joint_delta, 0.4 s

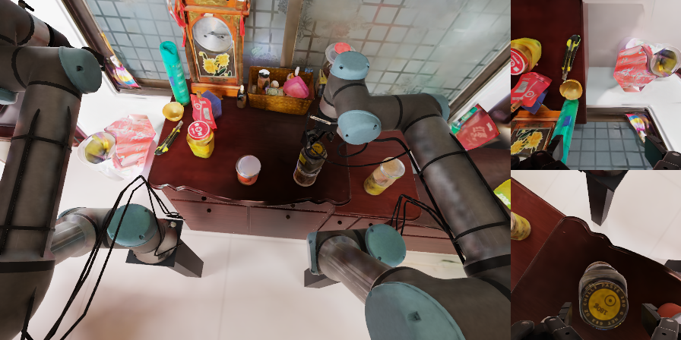R joints 99 -114 121 -97 -90 -25, 295 -171 245, 0 0 -100, -55 83 0, 77. L joints 94 -121 110 -108 -92 4, 368 498 427, 49 0 -87, 0 100 0, 87. Camera -184 7 957, 46 2 -89, 8 -100 2

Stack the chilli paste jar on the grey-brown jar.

R499509542449500499494 L500500500500500500501
